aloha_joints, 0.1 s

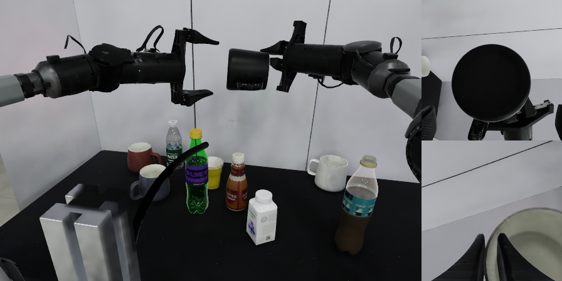R joints 15 95 -97 77 38 32, 443 -72 427, 64 77 -4, -26 16 -95, 10. L joints -30 77 -79 -56 18 -28, 363 46 408, 71 -70 -9, 2 -11 99, 99. Camera -242 -90 512, 89 19 -41, 21 -98 0
[-0.520, 1.352, -1.376, -0.986, 0.309, -0.493, 0.99, 0.270, 1.655, -1.701, 1.338, 0.661, 0.557, 0.10]

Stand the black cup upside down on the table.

[-0.525, 1.364, -1.378, -1.003, 0.293, -0.479, 1.00, 0.270, 1.655, -1.701, 1.338, 0.661, 0.557, 0.00]
